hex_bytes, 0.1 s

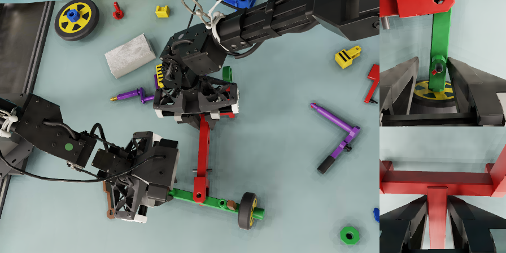R -158 676 282, -3 99 -16, 100 2 -5, 15. L -230 662 157, 32 95 -6, -18 -1 -98, 26. Camera 707, -25 89 37, 96 27 0

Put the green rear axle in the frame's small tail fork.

800800800800800800D067FF80180B8008008009BC
